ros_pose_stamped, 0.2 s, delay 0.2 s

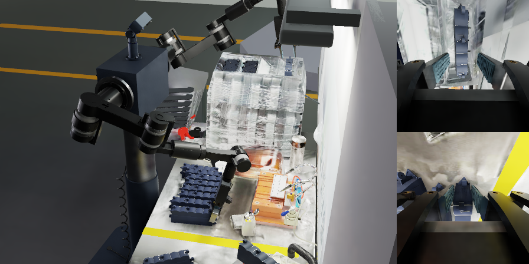R 458 -138 43, -26 -5 -97, 21 -98 0, 34. L 592 605 536, 16 17 -97, 97 16 19, 54. Base. Head 8 45. Camera 990 -1755 1425, -30 82 -49, 94 35 0
right_pose: {position: {x: 0.4575, y: -0.1376, z: 0.0430}, orientation: {x: 0.986, y: 0.103, z: -0.131, w: 0.014}}
right_gripper: {position: 0.0337}
left_pose: {position: {x: 0.5921, y: 0.6051, z: 0.5361}, orientation: {x: 0.638, y: 0.761, z: 0.118, w: 0.009}}
left_gripper: {position: 0.0543}
base: {forward: 0.0000, left: 0.0000, turn_left: 0.000}
head: {pan: 0.138, tilt: 0.783}

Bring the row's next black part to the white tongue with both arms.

right_pose: {position: {x: 0.4584, y: -0.1406, z: 0.0429}, orientation: {x: 0.986, y: 0.102, z: -0.131, w: 0.014}}
right_gripper: {position: 0.0579}
left_pose: {position: {x: 0.5920, y: 0.6052, z: 0.5360}, orientation: {x: 0.638, y: 0.761, z: 0.118, w: 0.009}}
left_gripper: {position: 0.0557}
head: {pan: 0.137, tilt: 0.782}
